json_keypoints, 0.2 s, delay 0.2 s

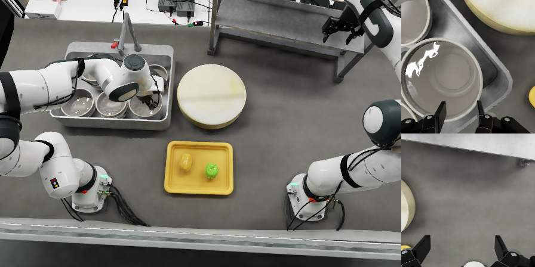R 519 -522 438, -11 1 -99, -6 -100 0, 89. L 334 260 188, 6 6 -100, -64 -77 -8, 47. Camera -190 7 1220, 35 0 -94, 4 -100 1
{"right": {"points": [532.9, -523.1, 556.8, 522.5, -467.7, 437.7, 516.3, -576.4, 437.4]}, "left": {"points": [327.5, 253.2, 307.8, 313.1, 234.9, 185.5, 355.6, 286.0, 191.0]}}

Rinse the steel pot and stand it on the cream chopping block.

{"left": {"points": [334.5, 227.0, 304.5, 317.2, 206.1, 183.0, 359.2, 256.9, 186.2]}}
